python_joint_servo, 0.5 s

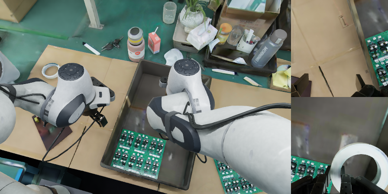R joints 18 3 11 -139 0 140 16, 422 -65 150, -2 0 -100, 22 -97 0, 22. L joints -10 -16 -1 -164 2 146 10, 346 246 134, -1 2 -100, -39 -92 -1, 88. Camera 76 -46 974, 45 11 -89, 25 -97 0
right.servo_j([0.313, 0.048, 0.193, -2.422, 0.006, 2.437, 0.275])
right.gripper.move(0.022)
left.servo_j([-0.180, -0.286, -0.009, -2.858, 0.043, 2.543, 0.179])
left.gripper.move(0.088)

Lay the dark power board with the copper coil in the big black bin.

right.servo_j([0.327, 0.175, 0.175, -2.515, -0.048, 2.672, 0.332])
right.gripper.move(0.000)
left.servo_j([0.118, -0.310, 0.079, -2.902, 0.047, 2.580, -0.144])
